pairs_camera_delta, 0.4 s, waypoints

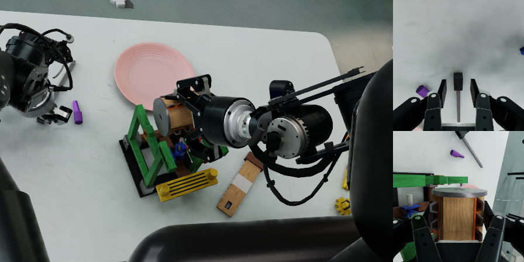R -38 -29 755, -64 -11 76, -15 -95 -26, 63. L -319 -33 882, -22 23 95, -92 -38 -12, 40. Camera 857, 27 -45 -85

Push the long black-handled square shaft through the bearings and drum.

R: position x=+0 y=+0 z=+0 rotation rx=+0.0 ry=+0.0 rz=-0.1 grip=-18 | L: position x=-3 y=+4 z=+14 rotation rx=+0.1 ry=+0.1 rz=+0.0 grip=-1
